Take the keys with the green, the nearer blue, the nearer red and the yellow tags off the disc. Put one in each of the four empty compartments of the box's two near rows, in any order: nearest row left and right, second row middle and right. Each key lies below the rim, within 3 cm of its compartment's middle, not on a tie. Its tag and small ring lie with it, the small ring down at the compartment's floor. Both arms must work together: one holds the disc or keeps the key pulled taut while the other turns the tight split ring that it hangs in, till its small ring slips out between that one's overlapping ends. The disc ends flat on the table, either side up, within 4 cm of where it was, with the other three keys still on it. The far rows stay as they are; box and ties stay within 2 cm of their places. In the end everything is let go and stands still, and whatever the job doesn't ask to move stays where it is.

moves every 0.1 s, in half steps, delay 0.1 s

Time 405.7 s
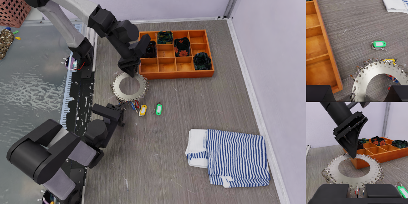C564 R466693345537509593593501463001 L476687377550581470468485407027

R502486498504500496499 L506492494
R502488500 L504494496
R502488500 L504494498
R502488500 L504494498
R502488500 L504494498
R500490500 L504494498
R500488500 L504494498
R500490500 L504496498
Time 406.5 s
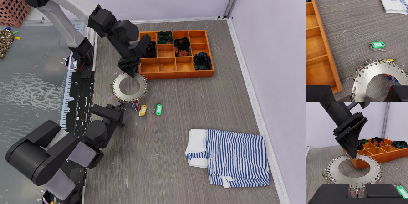C564 R466692344537508593593501463001 L476687377551580469467484407027

R500492500 L502496498
R500492500
R500494500
R500494500
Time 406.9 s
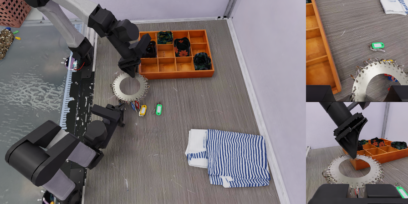C564 R466692344537507593593501463001 L476686377551580468467484407027

R500494502
R500494502
R500494502
R500494502
R500494502
R500496502
R500496502
R498496502
R498496502
R500496502
R500496500 L500500496498500500490
R500496498 L500498490
R500496496500498500499 L499494484494502502490
R500496496 L499492480492504502490
R500486498500498498499 L495498484496504504490
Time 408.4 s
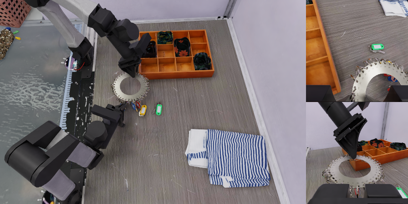C564 R467691344537506593593501462001 L477685376552580468469483407027

R498482502502496498499 L489508487500506506490
R500470504504496494499 L482520493504506510490
R502456508510496490499 L476528501507506512490
R502444510515496487499 L472536507511504515490
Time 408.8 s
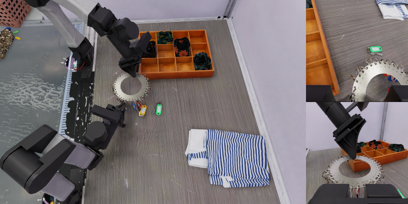C564 R468689343538506592593501462001 L477684375552579468468483407027

R503430514521496483499 L467542512515504517490
R505416514525496481499 L463548518519506521490
R507404514531496477499 L459552522521506523490
R507396514533496476499 L457560524519506525490
